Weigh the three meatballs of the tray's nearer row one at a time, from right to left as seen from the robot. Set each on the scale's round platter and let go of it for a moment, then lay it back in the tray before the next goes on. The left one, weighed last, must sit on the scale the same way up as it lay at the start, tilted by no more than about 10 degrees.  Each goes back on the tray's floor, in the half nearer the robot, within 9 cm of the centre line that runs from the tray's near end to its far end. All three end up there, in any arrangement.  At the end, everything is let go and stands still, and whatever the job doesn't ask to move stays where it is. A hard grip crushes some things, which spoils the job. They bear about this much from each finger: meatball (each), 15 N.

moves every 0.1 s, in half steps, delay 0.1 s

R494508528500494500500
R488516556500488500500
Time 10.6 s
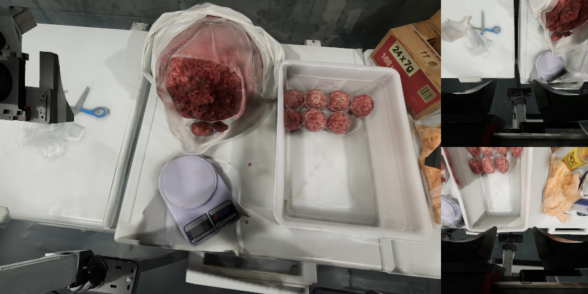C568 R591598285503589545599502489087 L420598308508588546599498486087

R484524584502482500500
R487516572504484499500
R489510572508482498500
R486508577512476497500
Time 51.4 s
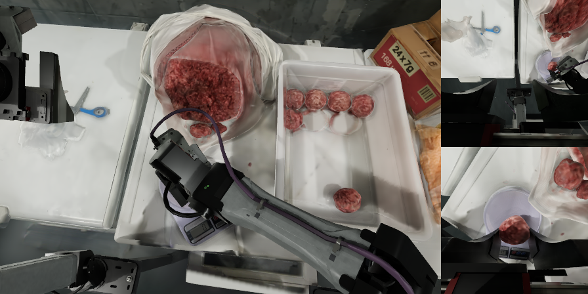C568 R475658292466584542578500563057 L420598308508588546599498486087

R502498498503500503521
R503496497502500502514
R502494500
R502494500
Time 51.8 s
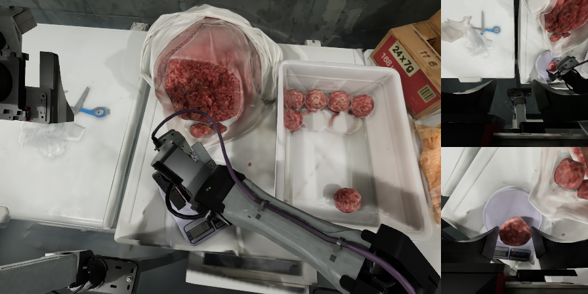C568 R475659292466584543578500563077 L420598308508588546599498486087

R502494498
R502494498
R502492500
R500488500
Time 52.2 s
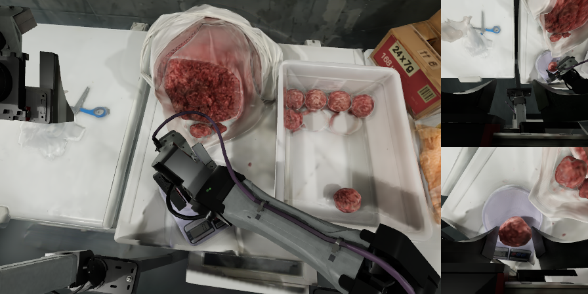C568 R476660291466584542578500563077 L420598308508588546599498486087

R500486502
R500486500
R500486500
R498486500
R498488500
R498492500
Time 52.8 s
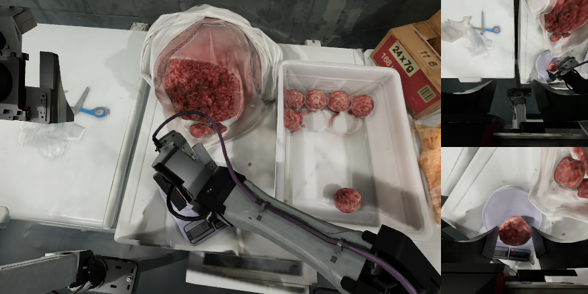C568 R476659291465583543578500563077 L420598308508588546599498486087

R500498500
hold
hold
R500500500500500500495
R500500500500500500495
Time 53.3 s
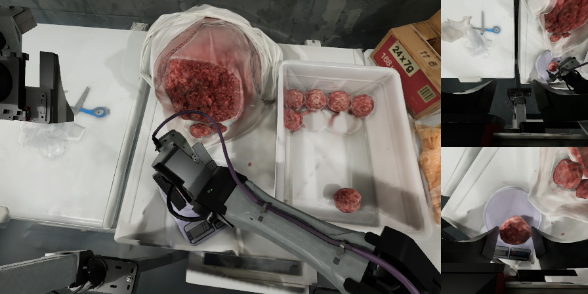C568 R476658291465583543578500563076 L420598308508588546599498486087

R500500500500500500493
R500500500500500500493
R500500500500500500493
R500500500500500500493
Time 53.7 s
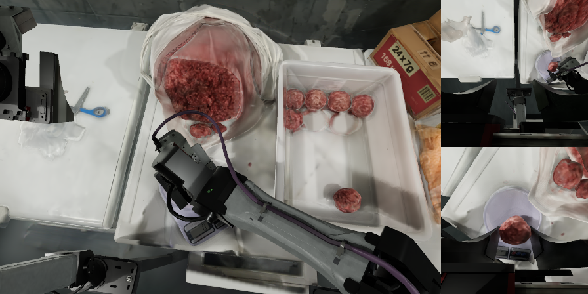C568 R476658291465583543578500563067 L420598308508588546599498486087

R500500500500500500493
R500500500500500500493
R498500500500500502493
R500500498498500502493
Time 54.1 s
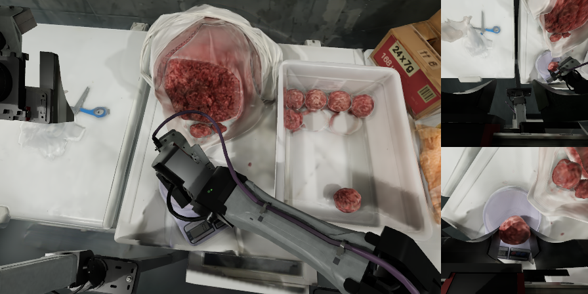C568 R476658292465583544578499563060 L420598308508588546599498486087

R498500498498500502493
R498500498498500500493
R498500498498500500493
R498500498498500500495
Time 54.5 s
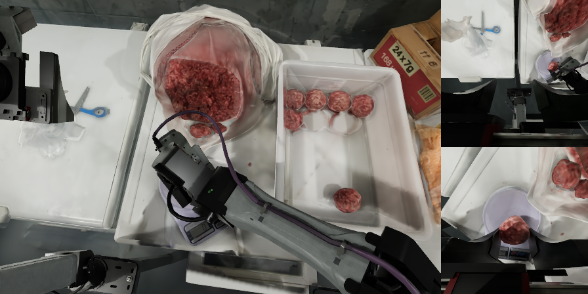C568 R476658292465583544578499563057 L420598308508588546599498486087

R498500498498500500506
R506476490503500505500
R513454483506500511500
R531416473512500516500
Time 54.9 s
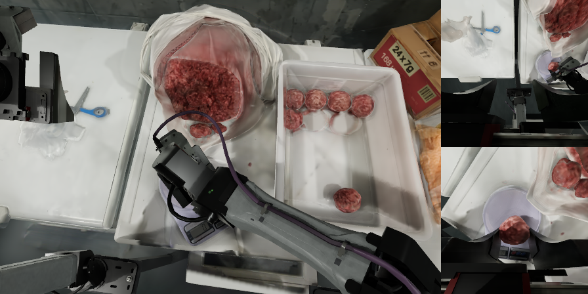C568 R477658291465583544578499563057 L420598308508588546599498486087

R537382473515500521500
R553370480514500517500
R571380486510500510500
R601414492502506500500
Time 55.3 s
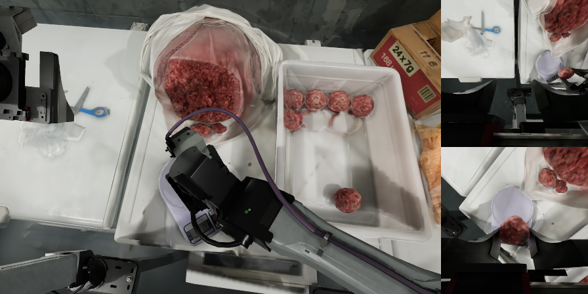C568 R483638286456575550578504563057 L420598308508588546599498486087

R627444499496514493500
R628472506494518489500
R616486507494518489500
R602492506494518489500
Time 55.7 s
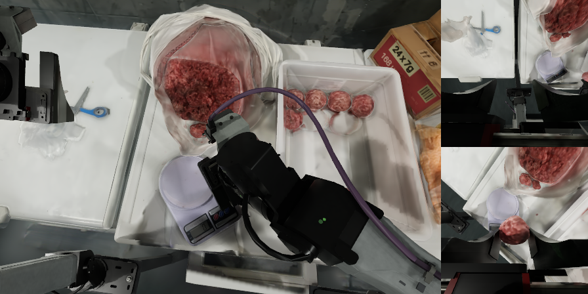C568 R499624287459572556583505555057 L420598308508588546599498486087

R570502503494512491500
R571504507496514491500
R578506511496518493500
R594502518497522495500
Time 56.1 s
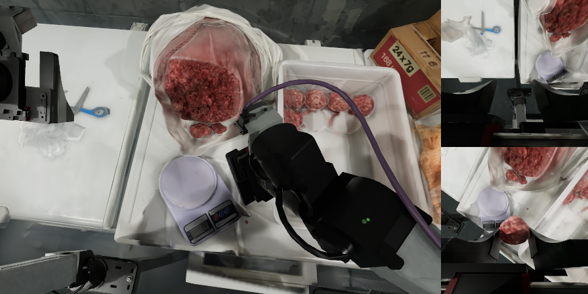C568 R511622289465573559588504548057 L420598308508588546599498486087

R573500515497516495500
R571500515499518496500
R573506517497520495500
R589508521497524495500
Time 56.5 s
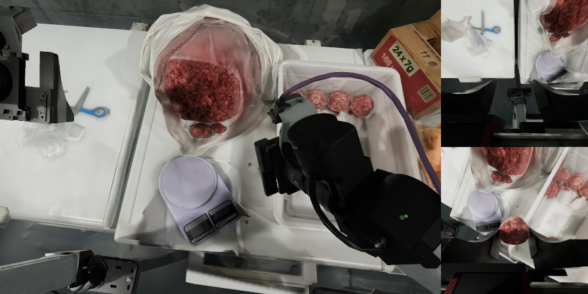C568 R522621292472573562593505537057 L420598308508588546599498486087

R571506517497520497500
R569512514497518497500
R573516515497520497500
R589520521497526497500
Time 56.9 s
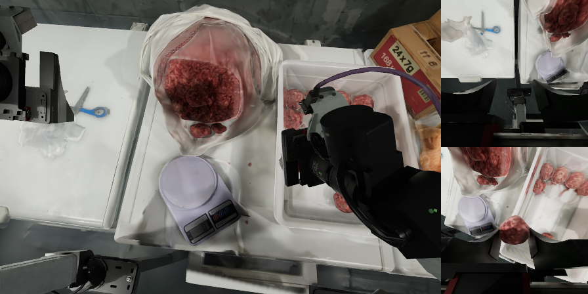C568 R534621295480573565597505525057 L420598308508588546599498486087

R567514518499520496500
R563518517501518496500
R566524520502518498500
R582530527503524497500
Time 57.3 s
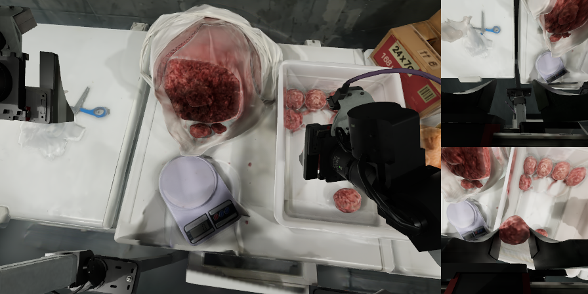C568 R545623297489574566599504512057 L420598308508588546599498486087

R561518527506518499500
R553522527508514498500
R557528526510514498500
R572540527508520498500
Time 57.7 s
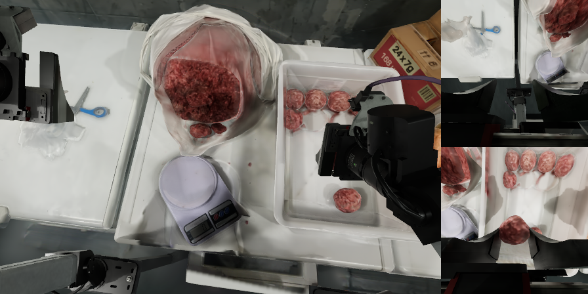C568 R556629299498575566600504500057 L420598308508588546599498486087

R555526525508514498500
R547528527510512498500
R547538528512510497500
R561554525510514498500
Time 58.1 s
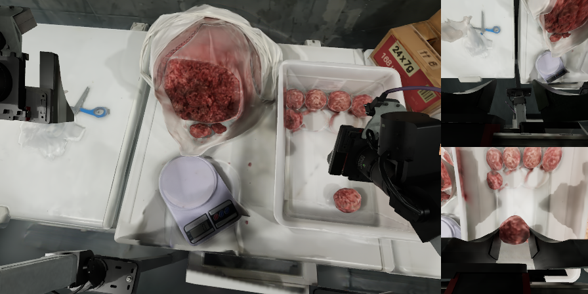C568 R565636300505575566599503489057 L420598308508588546599498486087

R548538524508510498500
R541536526510506498500
R539546528512502497500
R550570522507502496500
